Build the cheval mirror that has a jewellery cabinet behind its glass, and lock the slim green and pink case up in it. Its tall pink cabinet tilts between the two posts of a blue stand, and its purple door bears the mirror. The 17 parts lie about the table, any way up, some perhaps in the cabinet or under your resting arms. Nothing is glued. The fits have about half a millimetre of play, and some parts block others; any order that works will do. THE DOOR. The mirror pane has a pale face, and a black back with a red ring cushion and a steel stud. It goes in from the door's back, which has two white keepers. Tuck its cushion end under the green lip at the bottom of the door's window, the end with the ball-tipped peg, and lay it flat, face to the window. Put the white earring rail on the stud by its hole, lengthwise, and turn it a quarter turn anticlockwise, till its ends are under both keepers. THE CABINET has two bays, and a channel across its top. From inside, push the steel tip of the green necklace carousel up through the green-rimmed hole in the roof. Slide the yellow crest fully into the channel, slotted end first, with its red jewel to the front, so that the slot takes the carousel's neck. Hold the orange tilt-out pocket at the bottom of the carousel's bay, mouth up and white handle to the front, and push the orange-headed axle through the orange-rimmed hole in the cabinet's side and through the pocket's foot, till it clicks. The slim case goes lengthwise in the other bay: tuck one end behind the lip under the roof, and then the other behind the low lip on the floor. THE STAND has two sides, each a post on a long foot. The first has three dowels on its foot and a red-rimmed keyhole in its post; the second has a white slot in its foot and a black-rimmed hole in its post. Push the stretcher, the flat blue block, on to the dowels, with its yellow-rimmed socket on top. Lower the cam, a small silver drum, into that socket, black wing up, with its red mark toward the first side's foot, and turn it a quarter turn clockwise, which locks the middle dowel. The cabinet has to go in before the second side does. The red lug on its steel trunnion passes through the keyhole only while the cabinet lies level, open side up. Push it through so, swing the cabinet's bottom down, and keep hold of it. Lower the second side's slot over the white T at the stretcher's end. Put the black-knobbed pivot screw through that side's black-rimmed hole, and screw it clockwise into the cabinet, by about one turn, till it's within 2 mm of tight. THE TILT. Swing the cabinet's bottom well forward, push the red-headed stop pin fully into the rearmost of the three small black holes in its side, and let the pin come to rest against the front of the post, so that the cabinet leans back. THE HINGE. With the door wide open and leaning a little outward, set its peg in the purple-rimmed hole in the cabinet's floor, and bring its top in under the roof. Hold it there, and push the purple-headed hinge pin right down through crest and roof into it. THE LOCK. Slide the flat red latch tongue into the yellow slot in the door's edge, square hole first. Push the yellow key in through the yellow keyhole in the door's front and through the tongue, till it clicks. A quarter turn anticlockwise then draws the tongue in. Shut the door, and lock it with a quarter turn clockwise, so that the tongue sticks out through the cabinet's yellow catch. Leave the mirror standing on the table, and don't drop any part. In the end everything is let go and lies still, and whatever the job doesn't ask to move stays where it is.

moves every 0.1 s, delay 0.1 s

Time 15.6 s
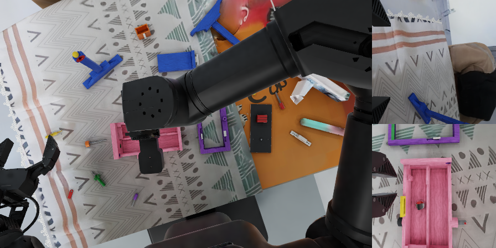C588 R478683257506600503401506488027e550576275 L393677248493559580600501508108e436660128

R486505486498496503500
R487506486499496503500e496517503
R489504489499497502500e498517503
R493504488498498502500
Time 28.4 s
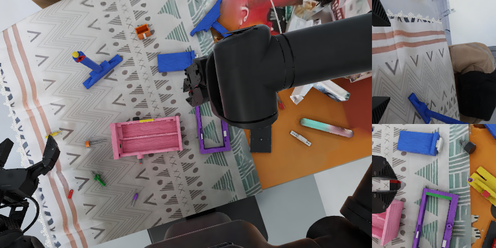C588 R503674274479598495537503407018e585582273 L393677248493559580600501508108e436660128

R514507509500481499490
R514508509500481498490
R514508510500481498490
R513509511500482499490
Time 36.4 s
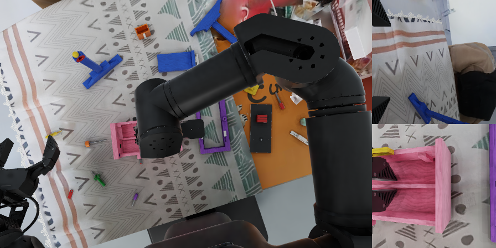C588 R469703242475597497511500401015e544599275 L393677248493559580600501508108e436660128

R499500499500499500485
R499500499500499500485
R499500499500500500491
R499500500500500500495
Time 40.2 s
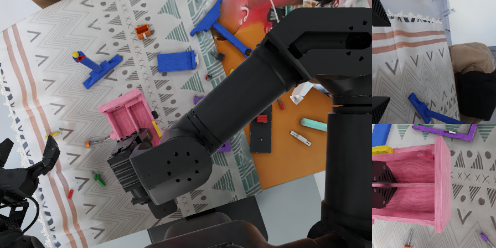C588 R469668246490597524407500462005e550590277 L393677248493559580600501508108e436660128

R503520497500518500495e482505497
R502522497499517500495e480505496
R502528499500517499495
R502534499500518499495
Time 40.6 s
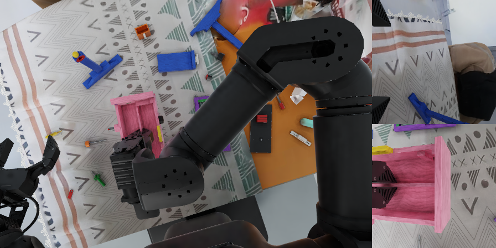C588 R470676246497597526401500489005e543595275 L393677248493559580600501508108e436660128

R502538497500515499495
R501538498500513500495
R501534498500511500495
R502535498500507499495
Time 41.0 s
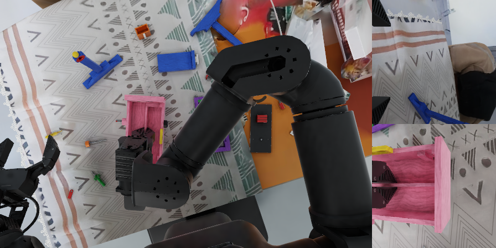C588 R470690246502597526400500510005e536604272 L393677248493559580600501508108e436660128

R500537498500503500495
R501525498
R502514498
R499511500e503515497
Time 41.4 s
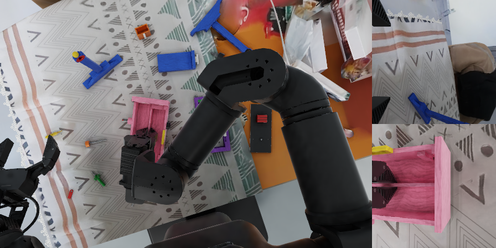C588 R470700246503597525401500513005e535611270 L393677248493559580600501508108e436660128

R500508500500500500514e503513498
R502505498499501499510
R500500499500500500508
R500501499
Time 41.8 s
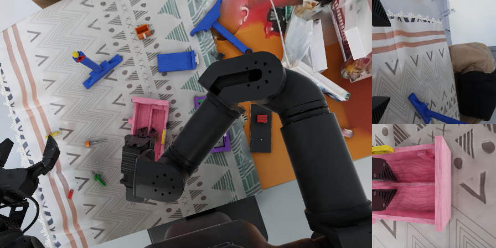C588 R470702246503597526401500513014e535613270 L393677248493559580600501508108e436660128

hold
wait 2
R500492496
R500483494
R498471492
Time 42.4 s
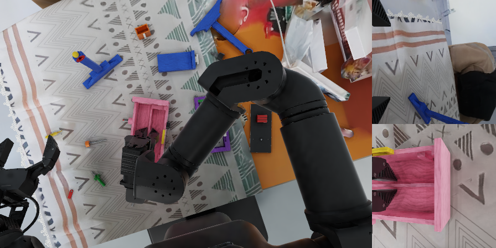C588 R470699245504597526401500513014e535611270 L393677248493559580600501508108e436660128

R498464491
R497476494
R498491498
hold
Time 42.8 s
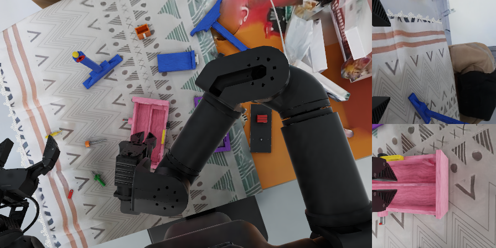C588 R470691243503597526401500513014e535606272 L393677248493559580600501508108e436660128

hold
R511482507497498499500
R521464513494496499500
R525466520493496501540
R528479517493496502540
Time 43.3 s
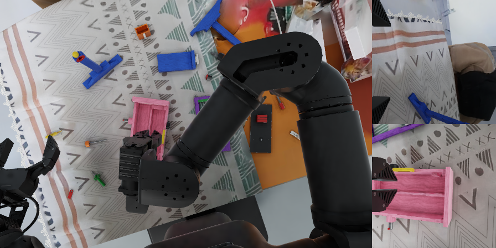C588 R477681246503598519400502507023e546602275 L393677248493559580600501508108e436660128

R530486516494497501540e552482507
R532492513495496501540e550482503
R533497513496496501540
R536503510495497500540
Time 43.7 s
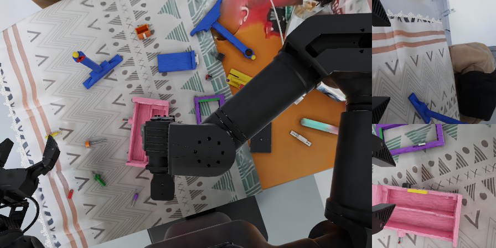C588 R489678251501599510400501500078e568597277 L393677248493559580600501508108e436660128

R535507508496497500529
R536510505497497500516
R535512504497497500507
R534516502497497500500
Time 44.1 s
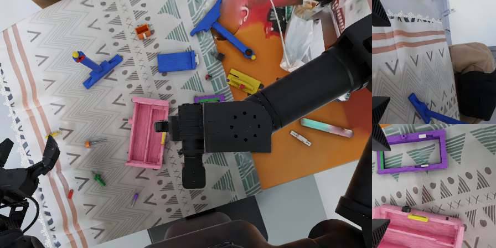C588 R503681253500600505400500494108e586597273 L393677248493559580600501508108e436660128

R533519501497497500500
R530519499497498499500
R520512499
R514512499499499499500
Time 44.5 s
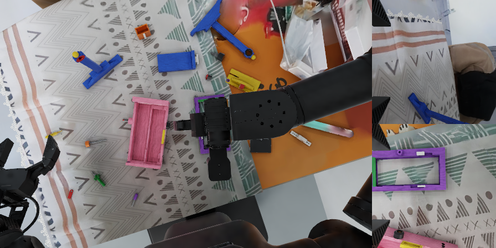C588 R514688253500600502400500491108e597598268 L393677248493559580600501508108e436660128

R512513498
R513514499
R511511499499499500500
R509509499
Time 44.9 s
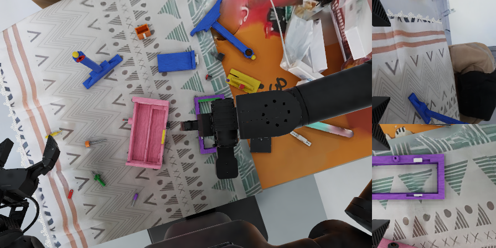C588 R518692253500600501401500489108e601599266 L393677248493559580600501508108e436660128

R507508500
R506507499
R506506499
R505506499
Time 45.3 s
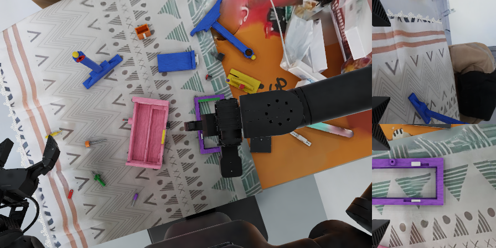C588 R520694253500600501401500489108e603600265 L393677248493559580600501508108e436660128

R505506499499499500500
R504505499
R503503501e503505497
R502501500e502505498
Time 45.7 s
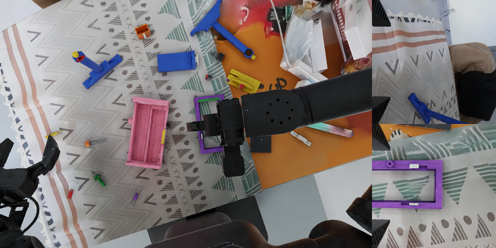C588 R521696252500600501401500487108e604601264 L393677248493559580600501508108e436660128

hold
hold
hold
R501514501
R500528501499500500500
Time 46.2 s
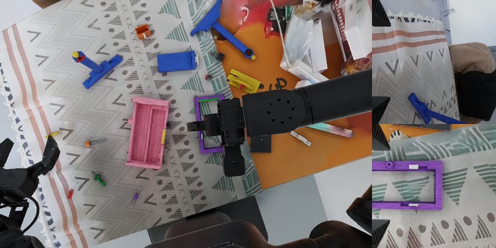C588 R521698253499600501401500488108e604602264 L393677248493559580600501508108e436660128

R502530497
R502524497
R501519498
R500516499
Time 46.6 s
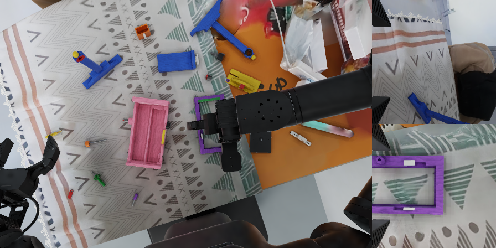C588 R521708253500600500401500488108e602605265 L393677248493559580600501508108e436660128

R500509499
R500504499
R500501499500500500460
R500501499500500500460
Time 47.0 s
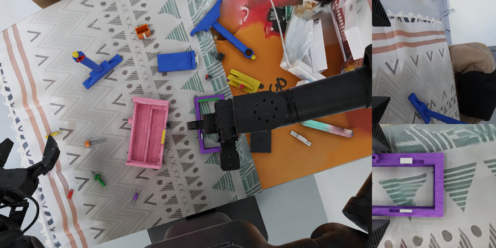C588 R521710253500600500401500488103e601607265 L393677248493559580600501508108e436660128

R500501499499500500460
R500501499499500500460
R500500499500500500460
R500500499500500500460
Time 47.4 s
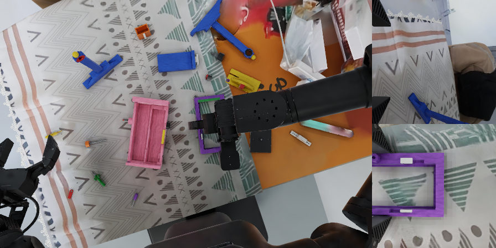C588 R521710253500600499401500488098e601606265 L393677248493559580600501508108e436660128

R500492499
R500483499
R499478501
R499477502e508496495
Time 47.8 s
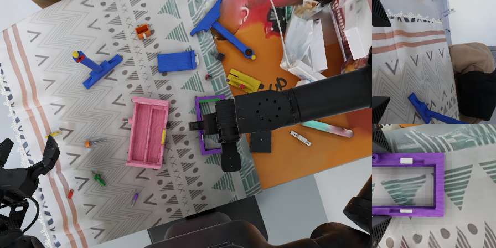C588 R522705252501600499401500488098e602605264 L393677248493559580600501508108e436660128

R499486501e506500496
R498496500
hold
hold
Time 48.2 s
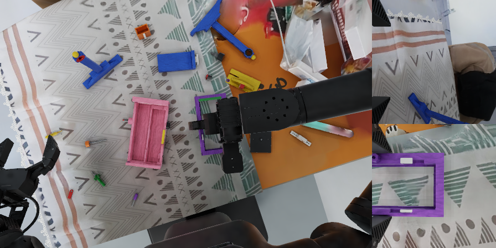C588 R522701253500600499401500488098e604604264 L393677248493559580600501508108e436660128

hold
R500500498500493500490
R500500497500485500490
R499500499500482500490
R499500499500481500490
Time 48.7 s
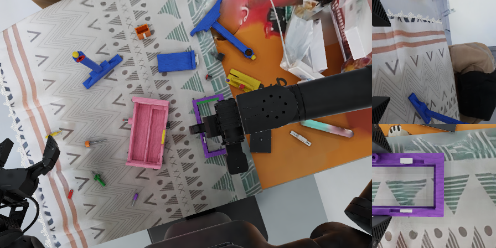C588 R522701251500600498404500471098e602603265 L393677248493559580600501508108e436660128

R499500499501481500490
R500500499501482500490
R500500498500482500490
R499500499500482500490
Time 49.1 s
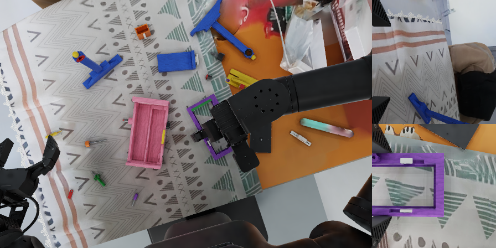C588 R522701250501600499416500446098e598602267 L393677248493559580600501508108e436660128

R499500499501481500490e489502506
R499500499501481500490e489503505
R498500497500482500490
R498500497500482500490
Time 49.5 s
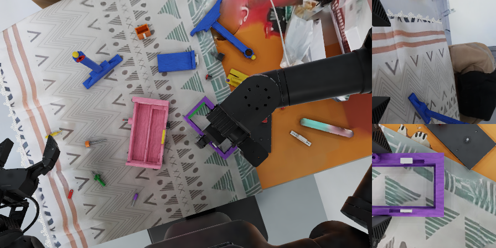C588 R522701249501600499434500425098e593602270 L393677248493559580600501508108e436660128

R498500498500482500490
R499500499500481500490
R499500499500481500490
R498499499501482501490
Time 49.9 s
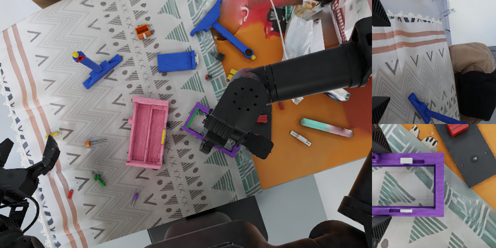C588 R522701247501600499456500410098e587601272 L393677248493559580600501508108e436660128

R498500498501482501490
R498500497500481500490
R498501497500481500490
R498501499500481500490e487506503
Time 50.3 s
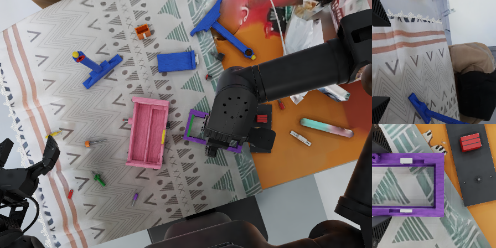C588 R522702247501600500482500402098e582601274 L393677248493559580600501508108e436660128

R499502497500481500490e488508502
R497504496500482501490
R498511495500485500490
R499518495499488500490
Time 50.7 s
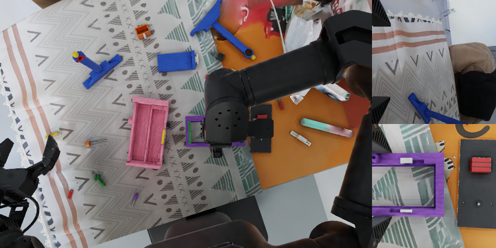C588 R522704246501600501507501400098e577604275 L393677248493559580600501508108e436660128

R500518496499493500490
R499514498
R499507498500500500514e496499501
R500502498500500500510e497495502
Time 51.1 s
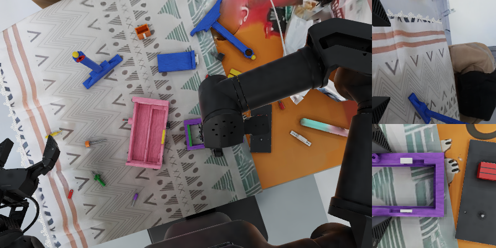C588 R522710245501600500513500401098e575607275 L393677248493559580600501508108e436660128

R500500500500499500509
R500500500500500500505
hold
hold
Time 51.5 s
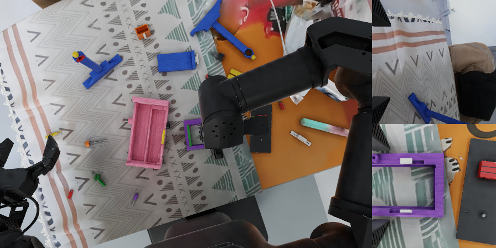C588 R522710245501600500513500401107e575606275 L393677248493559580600501508108e436660128

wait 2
R500491499
R500482499
R499471502
R498463503
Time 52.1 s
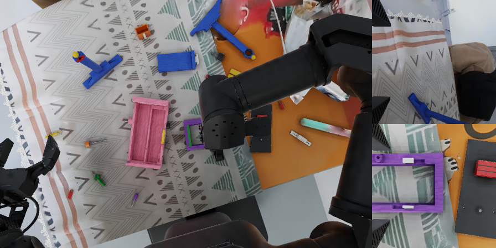C588 R522703244502600499512499401107e575603276 L393677248493559580600501508108e436660128

R497476504
R498492504
hold
hold
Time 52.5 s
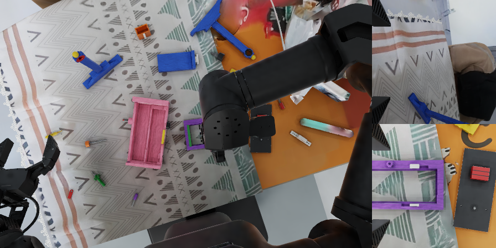C588 R521697245501600500513500401107e577597276 L393677248493559580600501508108e436660128

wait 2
R507499502500508500495
R514498504500516500495
R518498505500519500491
R518498504500520500493
R518498504499520500490
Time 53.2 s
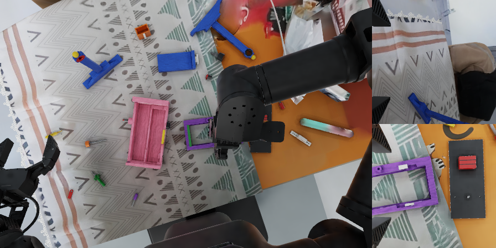C588 R527696247500600501487501401099e587596273 L393677248493559580600501508108e436660128

R518498504499520500493
R517498504500520500491
R518498503500520500493
R518498503500520500491
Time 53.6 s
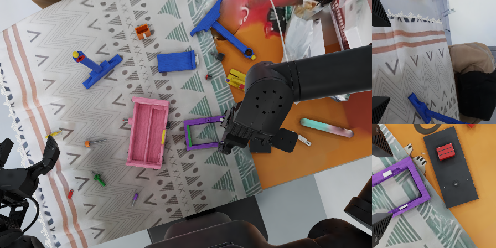C588 R534695249500600500460500408089e600596267 L393677248493559580600501508108e436660128

R517498503500520500493
R517498503499520500491
R517498503499520500493
R517498504500520500491
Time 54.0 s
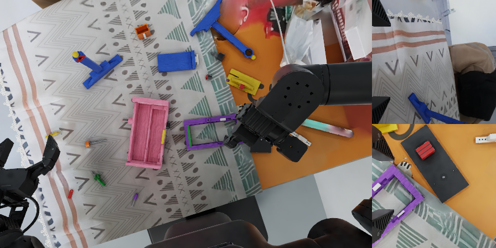C588 R541694251500600500435500424080e612596258 L393677248493559580600501508108e436660128

R517498503500520500493
R517498503500520500491
R517497503500520500493
R517497503500520500490
